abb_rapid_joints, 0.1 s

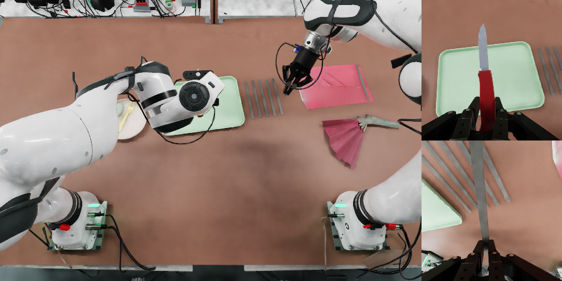R joints 11 26 2 -107 30 101 13, 454 -290 148, -56 37 -74, -31 -92 -23, 11. L joints -132 20 74 -130 9 149 -70, 362 57 213, 46 0 -89, 1 -100 0, 27. Camera -97 12 1028, 36 1 -93, 0 -100 -1
T_ROB_R: MoveAbsJ [10.7,26.4,2.0,-107.1,29.6,100.6,12.7], vmax, fine, tool0;
T_ROB_R: g_MoveTo 11.4;
T_ROB_L: MoveAbsJ [-131.8,19.8,73.5,-130.2,9.1,149.0,-69.6], vmax, fine, tool0;
T_ROB_L: g_MoveTo 27.1;

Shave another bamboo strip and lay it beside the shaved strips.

T_ROB_R: MoveAbsJ [12.8,24.6,1.5,-111.6,22.9,106.6,8.7], vmax, fine, tool0;
T_ROB_R: g_MoveTo 0.0;
T_ROB_L: g_MoveTo 0.0;
